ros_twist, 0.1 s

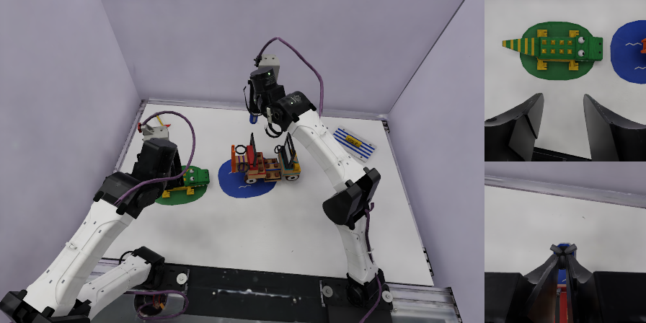R 488 33 307, 86 17 -47, 16 -98 -5, 7. L 235 271 238, 74 15 -65, 22 -97 4, 50. Camera -135 50 882, 56 2 -83, 7 -100 3

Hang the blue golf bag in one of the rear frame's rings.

right_twist: {linear: {x: -0.104, y: 0.061, z: -0.061}, angular: {x: -0.12, y: 0.22, z: 0.02}}
right_gripper: {position: 0.000}
left_twist: {linear: {x: 0.000, y: 0.000, z: 0.000}, angular: {x: 0.00, y: 0.00, z: 0.00}}
left_gripper: {position: 0.050}
